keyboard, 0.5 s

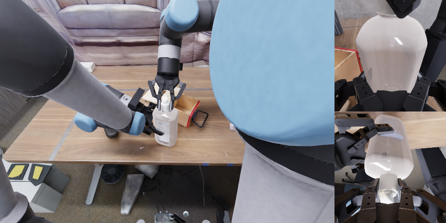R -10 384 398, -9 79 -61, 99 -1 -15, 30. L -18 498 401, 87 42 -25, -28 0 -96, 68. Camera 601, -1 72 69, 100 1 0

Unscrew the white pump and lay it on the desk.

R> r2 q21 x30 L> x40
